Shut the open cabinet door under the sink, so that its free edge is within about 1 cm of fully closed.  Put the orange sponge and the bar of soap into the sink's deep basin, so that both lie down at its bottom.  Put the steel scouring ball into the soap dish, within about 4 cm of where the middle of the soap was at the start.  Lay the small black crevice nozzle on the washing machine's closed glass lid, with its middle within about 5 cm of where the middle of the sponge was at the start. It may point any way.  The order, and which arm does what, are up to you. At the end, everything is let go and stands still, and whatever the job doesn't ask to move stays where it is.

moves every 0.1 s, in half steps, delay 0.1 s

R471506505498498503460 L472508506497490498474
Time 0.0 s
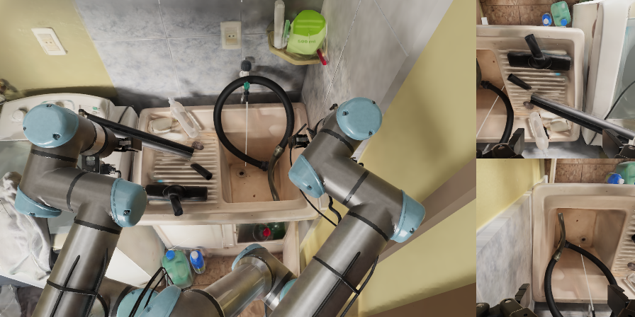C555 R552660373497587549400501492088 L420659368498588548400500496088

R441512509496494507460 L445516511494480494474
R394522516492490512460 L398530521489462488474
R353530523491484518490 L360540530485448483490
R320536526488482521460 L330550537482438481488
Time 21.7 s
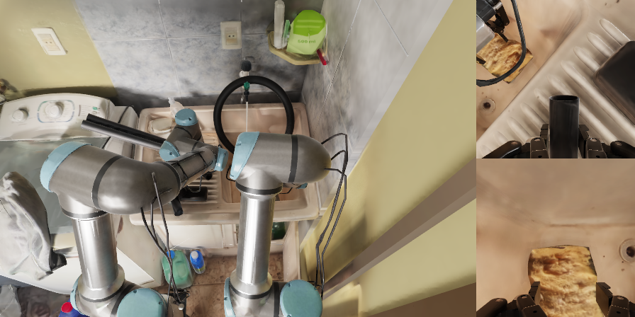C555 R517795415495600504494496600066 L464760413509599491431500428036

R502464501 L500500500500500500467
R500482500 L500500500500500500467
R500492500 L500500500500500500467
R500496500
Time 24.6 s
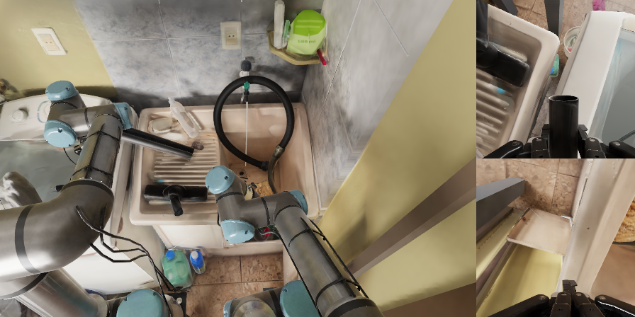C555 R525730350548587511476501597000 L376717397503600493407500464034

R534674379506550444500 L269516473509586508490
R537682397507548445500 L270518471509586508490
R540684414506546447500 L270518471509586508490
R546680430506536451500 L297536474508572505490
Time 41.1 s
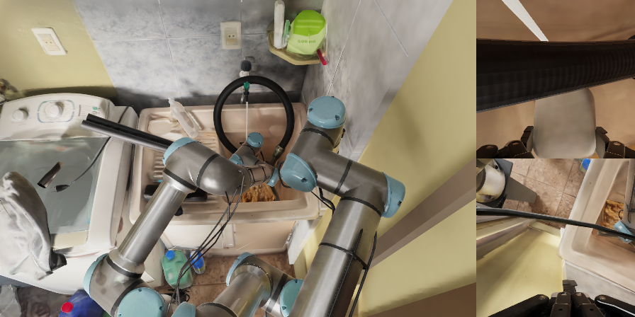C555 R561681357520598508461500592000 L509823444486599499597513479070

L501498503500500500515
hold
hold
hold
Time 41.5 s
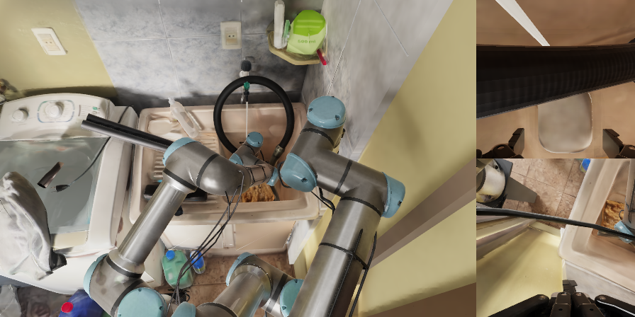C555 R561681357520598508461500592000 L509823445486599499597513479088

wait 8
L502468494
L502436487
L502400479
L500374474
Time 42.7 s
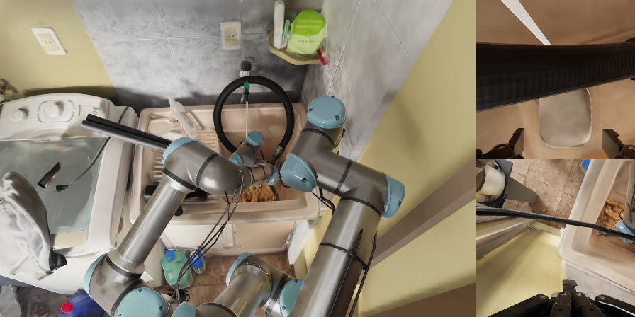C555 R561681357520598508461500592000 L509820444486599499597513479088

L501344472503514499500
L503322473504526498500
L503302473507540497500
L505290474508550496500
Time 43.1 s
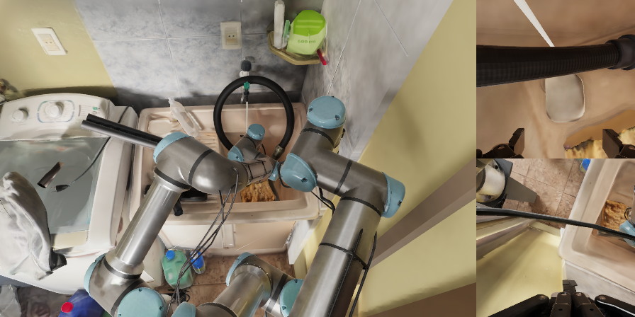C555 R561681357520598508461500592000 L509802441487599500596513475088

L505282474509556494500
L505278474509558494500
L492276480509562494500
L478276486509564494500
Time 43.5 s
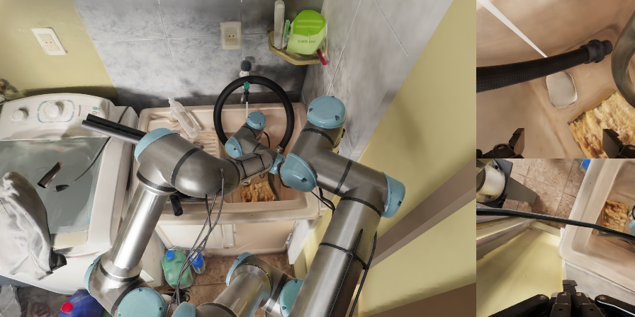C555 R561681357520598508461500592000 L510780439489599506590512458088

L443292499507584497463
L413310512506604502463
L373338529503620507463
L344362541502632508490
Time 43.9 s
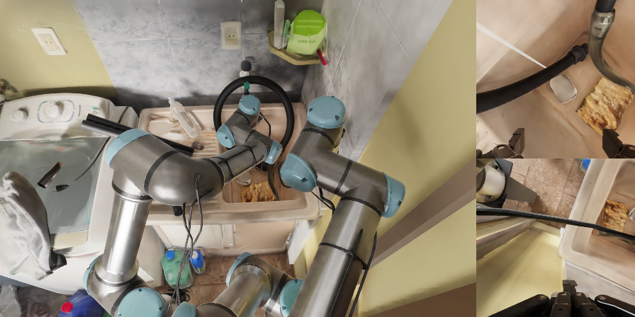C555 R561681357520598508461500592000 L505751438494599512569513429081

L319396546499628509476
L302422549495620508490
L291462545485592505500
L288492542476564501500
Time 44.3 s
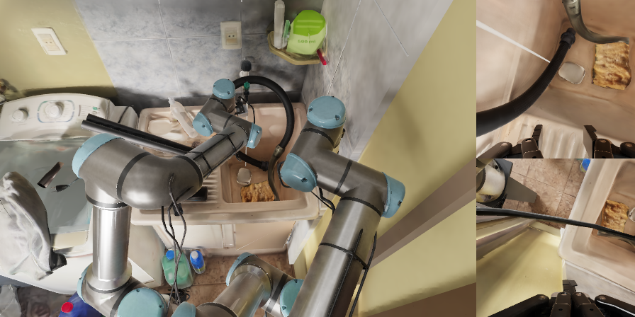C555 R561681357520598508461500592000 L485737443498599514524514404050

L310512533474540500500
L332528526472524499500
L382526516479514498500
L424520510487508498500
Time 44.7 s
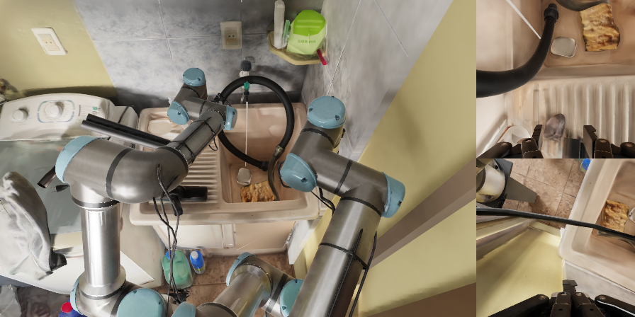C555 R561681357520598508461500592000 L462737447499600504503504400050

L458512506491504499500
L479508503
L491506503
L496504502
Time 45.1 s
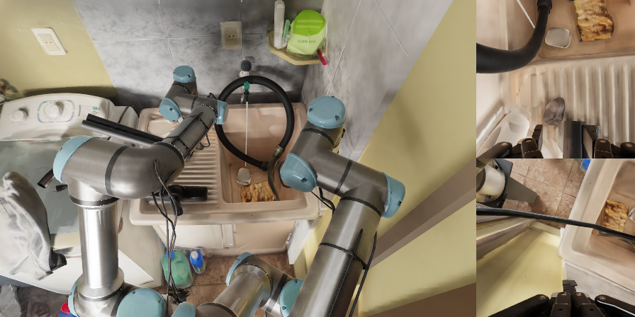C555 R561681357520598508461500592000 L455738448500600500500500400050

L499504502
hold
hold
hold
